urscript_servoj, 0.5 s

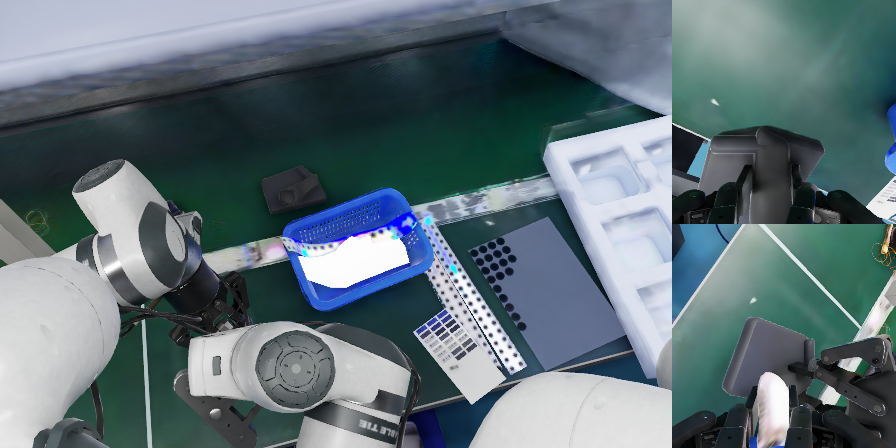R joints -53 -25 119 -126 15 156 -64, 286 205 204, 34 19 -92, 77 51 39, 27. L joints -34 -1 23 -145 -21 122 -30, 337 221 151, -38 -24 -89, 53 -85 0, 37. Camera 37 141 1045, 44 -13 -89, -29 -96 0
servoj([-0.9248, -0.4344, 2.0768, -2.1989, 0.2580, 2.7155, -1.1241]) # right
rq_move(177) # right
servoj([-0.5987, -0.0193, 0.3936, -2.5283, -0.3639, 2.1254, -0.5240]) # left
rq_move(150) # left

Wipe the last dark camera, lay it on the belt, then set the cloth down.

servoj([-0.9243, -0.3527, 2.0673, -2.2580, 0.2594, 2.6416, -1.1703]) # right
rq_move(254) # right
servoj([-0.5978, -0.0113, 0.3946, -2.5238, -0.3658, 2.1276, -0.5183]) # left
rq_move(255) # left
